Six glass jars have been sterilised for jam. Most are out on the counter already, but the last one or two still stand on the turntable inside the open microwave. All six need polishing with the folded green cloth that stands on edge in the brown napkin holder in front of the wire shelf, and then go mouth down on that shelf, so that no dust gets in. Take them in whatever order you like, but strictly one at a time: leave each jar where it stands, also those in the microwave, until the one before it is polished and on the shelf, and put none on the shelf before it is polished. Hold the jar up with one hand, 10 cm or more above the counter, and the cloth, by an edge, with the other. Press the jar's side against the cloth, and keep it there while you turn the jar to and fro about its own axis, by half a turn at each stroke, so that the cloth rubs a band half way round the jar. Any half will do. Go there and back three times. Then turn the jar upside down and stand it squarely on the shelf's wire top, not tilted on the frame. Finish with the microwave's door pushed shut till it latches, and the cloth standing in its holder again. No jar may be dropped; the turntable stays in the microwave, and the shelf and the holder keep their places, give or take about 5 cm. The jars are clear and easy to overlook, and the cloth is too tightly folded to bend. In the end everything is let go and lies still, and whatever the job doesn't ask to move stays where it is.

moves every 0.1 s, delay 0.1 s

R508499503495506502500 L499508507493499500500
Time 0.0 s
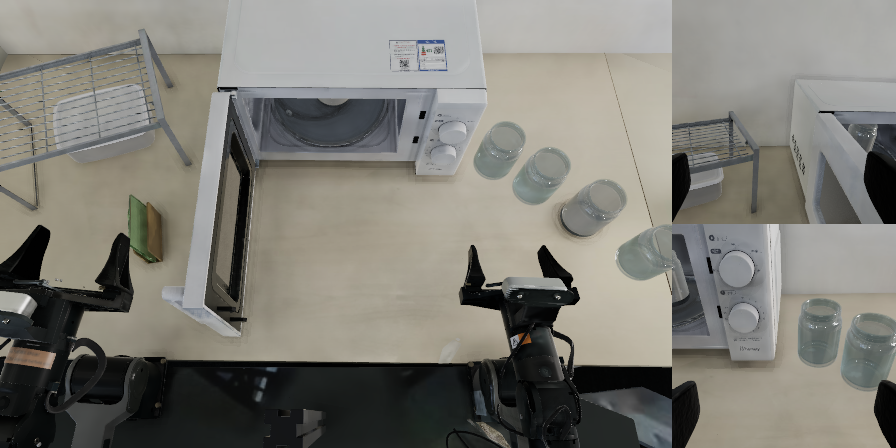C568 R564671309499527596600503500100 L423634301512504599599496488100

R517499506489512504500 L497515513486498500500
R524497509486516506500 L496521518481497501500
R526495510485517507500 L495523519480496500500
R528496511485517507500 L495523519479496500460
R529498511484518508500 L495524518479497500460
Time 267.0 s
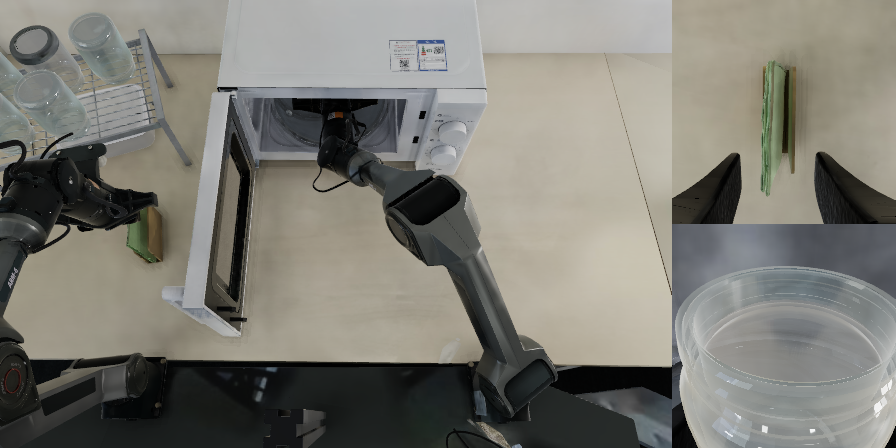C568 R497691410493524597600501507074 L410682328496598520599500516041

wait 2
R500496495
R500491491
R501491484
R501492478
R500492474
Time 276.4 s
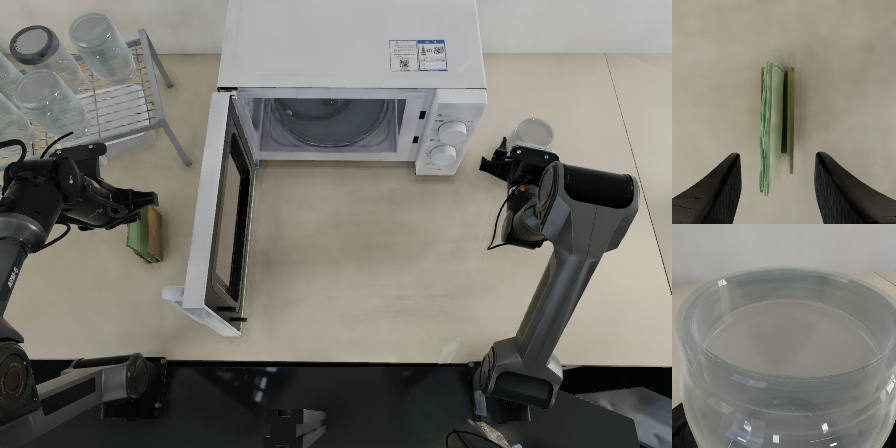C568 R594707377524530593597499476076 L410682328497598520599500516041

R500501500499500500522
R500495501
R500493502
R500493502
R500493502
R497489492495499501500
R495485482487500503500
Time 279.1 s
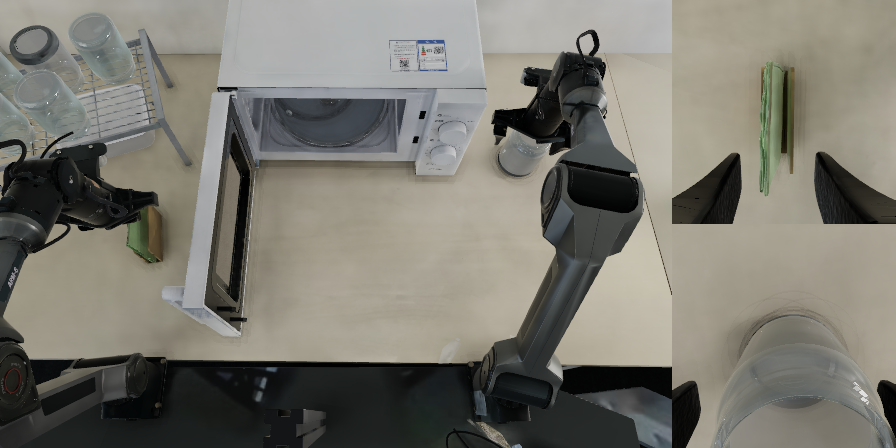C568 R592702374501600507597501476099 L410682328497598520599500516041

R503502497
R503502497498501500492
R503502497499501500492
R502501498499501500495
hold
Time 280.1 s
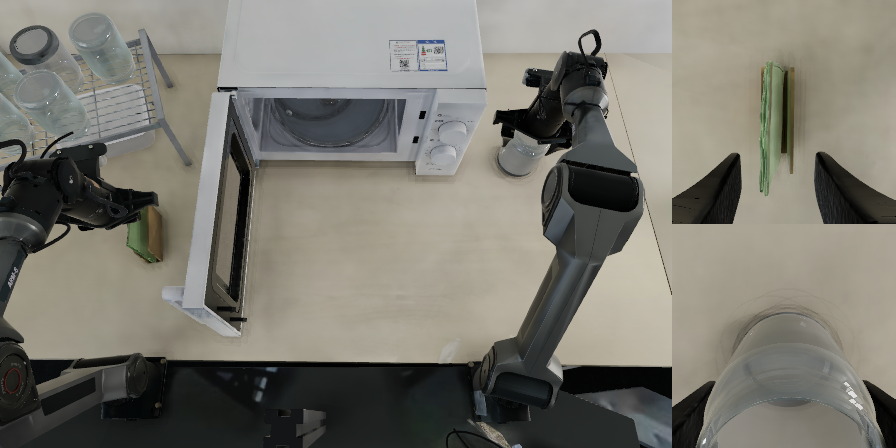C568 R592703374500600505597501475075 L410682328497598520599500516041

R500500500500500500460
R500500500500500500460
R500500500500500500460
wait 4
R500487500503500500490 L499511505
R500474500505500499490 L498522511
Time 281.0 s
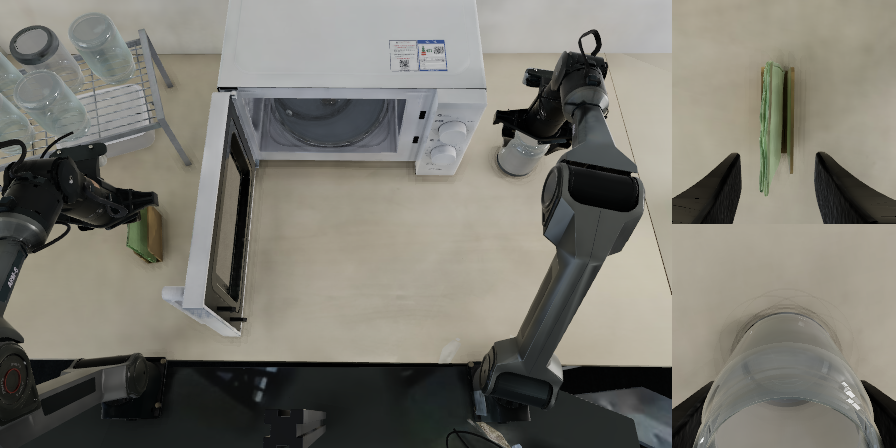C568 R592703374500600505597501475074 L410682328497598520599500516041

R499464498507501499490 L498528512
R498454497509502500490 L498529510
R496451491511505502490 L499525506
R493452485511508505490 L499520503
R493462486509508505490 L499514502
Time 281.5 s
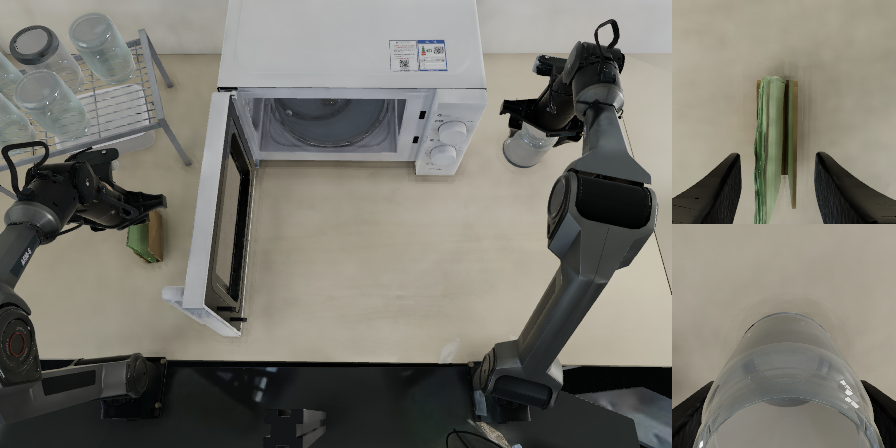C568 R591690371500599513596504472074 L410692331497598519599500516041

R491464485508508505490 L499512501
R489463482509508505490 L499511501
R488463481509507505490 L499511500
R487462479509507505490 L499507500501500500494
R486462478509508505490 L500504500501500500494
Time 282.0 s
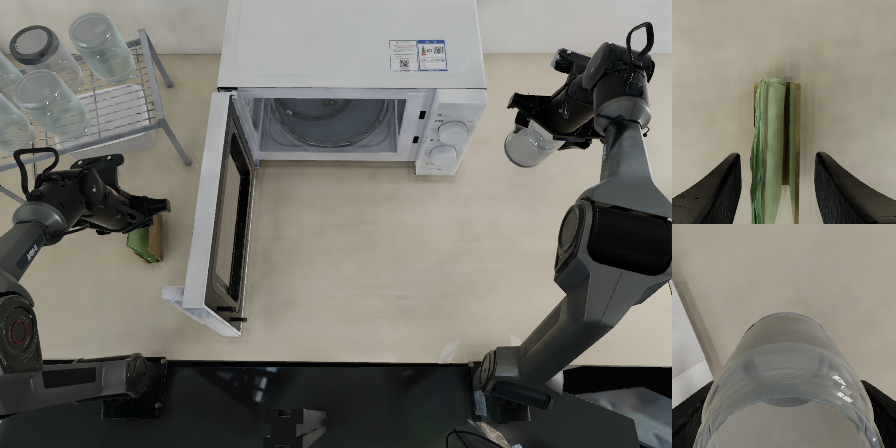C568 R588677363495598522592513462074 L410696331497598520599500516039

R486465479509507505490 L500502500
R484466477509507506490 L499502500501499500483
R482466476509507507490 L500502500501500500483
R482469477509507506490 L500502500501500500492
R480468477509507507490 L500502500500500500482
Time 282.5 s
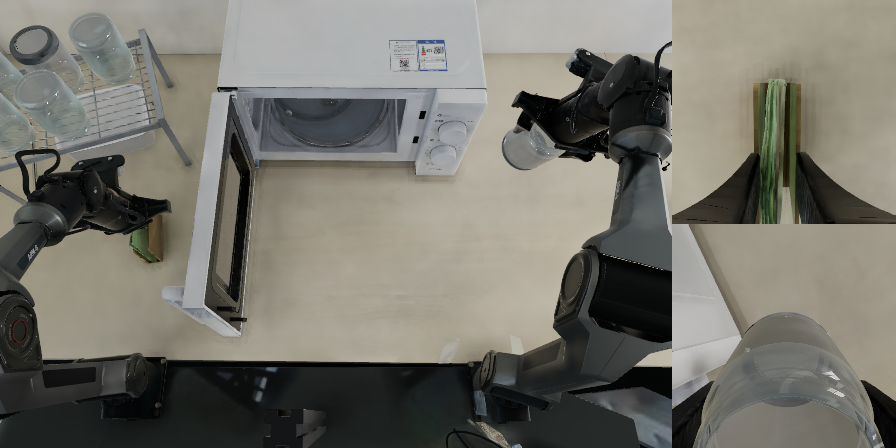C568 R582665354491595531586524455074 L410697331497598520599500516019

R479468476510507507490 L499501500500500500482
R479470478510506507490 L500501500500500500492
R476470479511506507490 L500501500500500500493
R473470479511506508490 L499500500500500500493
R473472481511505508490
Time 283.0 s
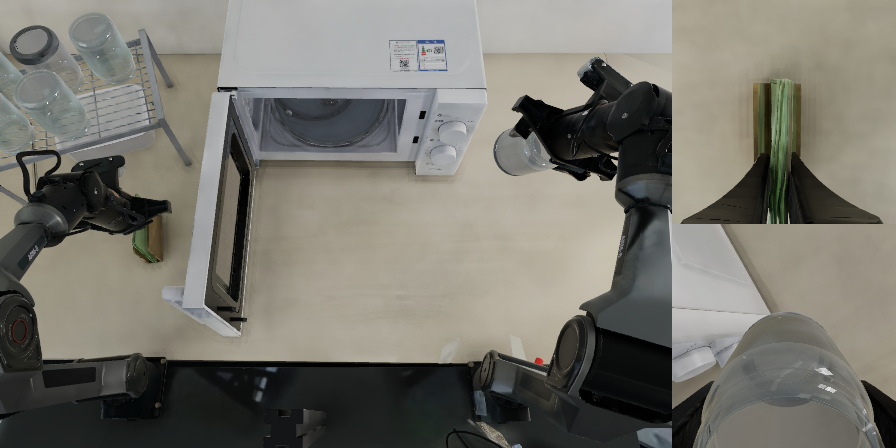C568 R574654343486590542578536449074 L410697331497598520599500516008

R466469483513505511490 L500480500
R461467483515506513490 L500461499
R460468486515505514490 L500449499
R464469491516505513490 L500446498
R471473495514504511490 L500454496
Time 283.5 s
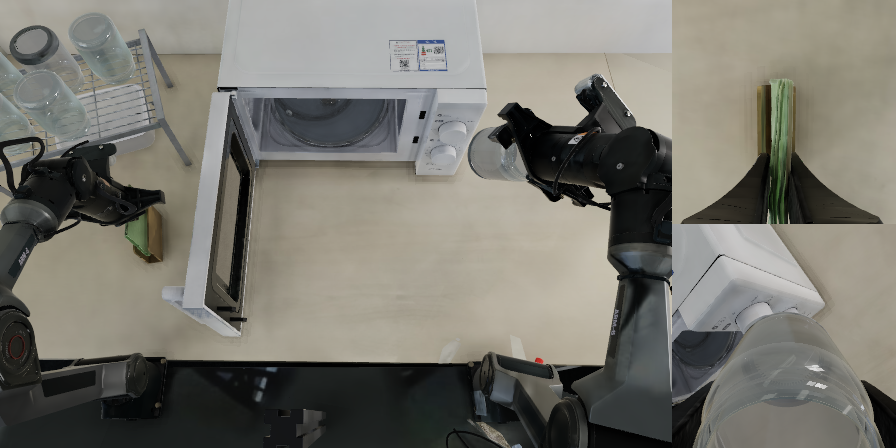C568 R561644335478580555567554449074 L410687332497598520599500516008

R473474497514503511490 L502455497504499499493
R473474497514503512490 L504454498507497497493
R475475498514502511490 L504456499508497496493
R476475498514502512490 L507455501511496494493
R476474498514502513490 L509454501513496493493
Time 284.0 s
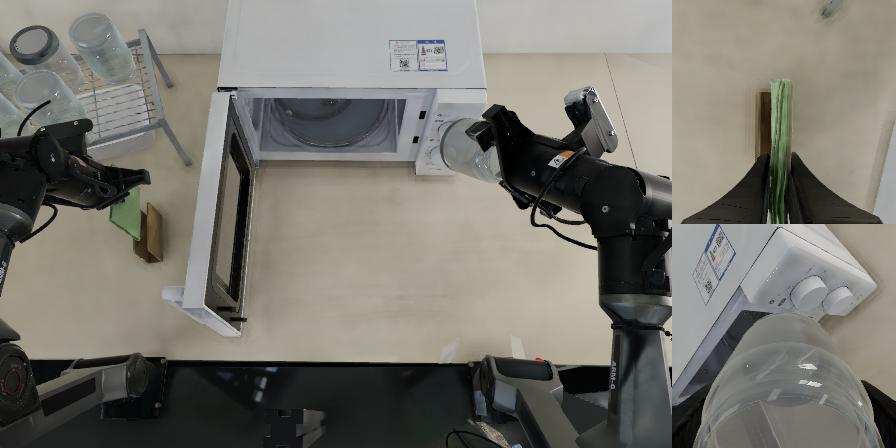C568 R550637332469569566556569454074 L411670333499596527598496518008

R478475499514502512490 L510456501514496492493
R478474499514502513490 L511455502514496492493
R479473499514502513490 L513454502515496491493
R481474499513501513490 L513455502514497492493
R482473498513501514490 L514454502515497491493
